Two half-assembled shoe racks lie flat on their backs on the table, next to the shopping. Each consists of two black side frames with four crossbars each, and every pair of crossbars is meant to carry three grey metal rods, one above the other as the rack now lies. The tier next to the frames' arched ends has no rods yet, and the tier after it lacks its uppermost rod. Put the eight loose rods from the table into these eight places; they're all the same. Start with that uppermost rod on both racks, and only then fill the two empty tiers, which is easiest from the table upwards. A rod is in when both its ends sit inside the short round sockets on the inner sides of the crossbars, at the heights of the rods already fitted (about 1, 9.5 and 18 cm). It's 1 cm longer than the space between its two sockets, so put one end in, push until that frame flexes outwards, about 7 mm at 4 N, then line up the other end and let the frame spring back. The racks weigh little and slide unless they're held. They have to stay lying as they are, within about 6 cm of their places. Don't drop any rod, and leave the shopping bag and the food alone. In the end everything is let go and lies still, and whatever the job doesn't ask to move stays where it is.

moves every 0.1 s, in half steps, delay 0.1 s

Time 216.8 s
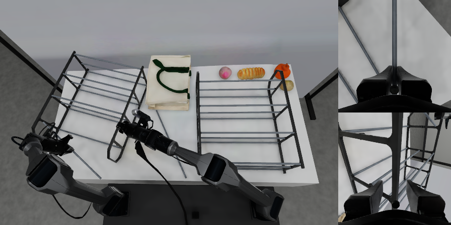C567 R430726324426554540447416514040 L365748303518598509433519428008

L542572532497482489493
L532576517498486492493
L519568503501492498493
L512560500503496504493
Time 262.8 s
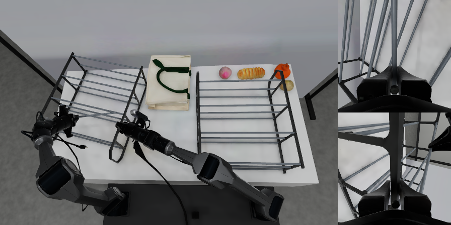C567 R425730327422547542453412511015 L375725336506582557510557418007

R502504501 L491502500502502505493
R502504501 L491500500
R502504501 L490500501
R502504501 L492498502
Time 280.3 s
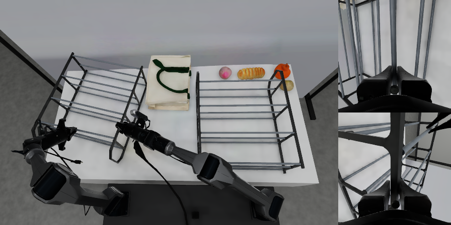C567 R425730327422547542453413510015 L373729322518580558481560423008

R502504501 L490496497
R502504501 L490496497
R502504501 L490496497
R502504501 L490496497
R502504501 L490498497
R502504501 L490496497
R502504501 L490496497
R502504501 L490496497
R502504501 L490496497
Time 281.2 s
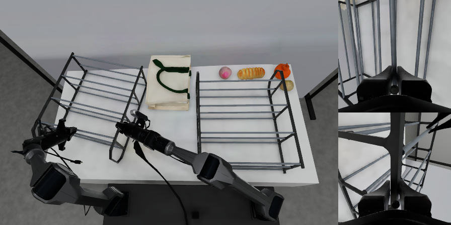C567 R425730327422547542453413510015 L373729322518579558481561423008

R502504501 L490496497
R502504501 L490496497
R502504501 L490496497
R502504501 L490498497
R502504501 L491496500
R502504501 L493494505501492498493
R502504501 L493492508501490498493
R502504501 L494492511501488498493
R502504501 L495490513502486496493
R502504501 L496484516503486495493
R502504501 L497476519504484493493
R502504501 L497470523507482490493
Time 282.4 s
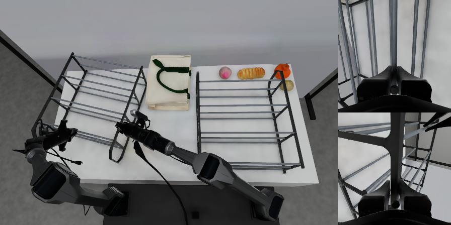C567 R425730327422547542453413510015 L372731321516582555478557421007

R502504501 L496468525507482490493
R502504501 L497468523508482489493
R502504501 L497468523508482489493
R502504501 L495468522508482489493
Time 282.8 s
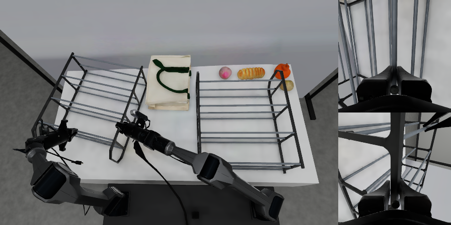C567 R425730327422547542453413510015 L373732321516582555478557421007

R502504501 L495466522508482489493
R502504501 L496470520507484490493
R502504501 L497476514507488495493
R502506501 L494478511507490495493
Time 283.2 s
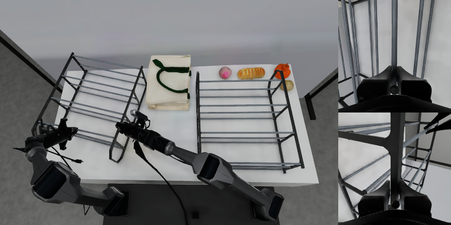C567 R425730327422547542452413510015 L373731323516582555482558420007

R502504501 L494480511506490497493
R502504501 L495480509506490497493
R502504501 L495482509505492498493
R502504501 L494484506504492497493
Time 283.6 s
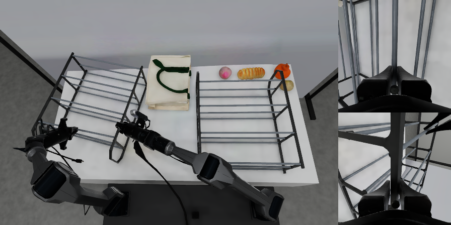C567 R425730327422547542452413510015 L373731323517581556484558420007

R502506501 L494484506504494500493
R503504499 L494484506504494500493
R502504501 L495486504
R502504501 L495494502
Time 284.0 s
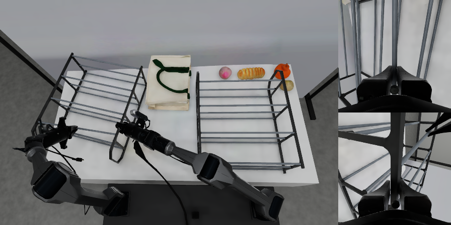C567 R425730327422547542452413509015 L373728325517579559491561421008

R502504501 L491518488493510512493
R502504501 L490522485492514514493
R502504501 L492520486493512512493
R502504501 L491518491496510511493
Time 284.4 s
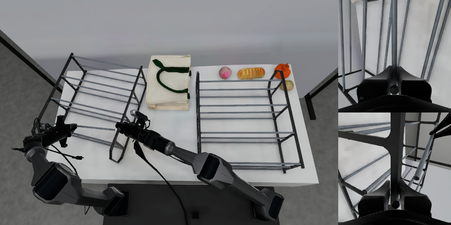C567 R425730327422547542452413509015 L373726325517579560492561421007

R502504501 L494512494498508508493
R502504501 L496508498499504506493
R502504501 L500504500
R502504501
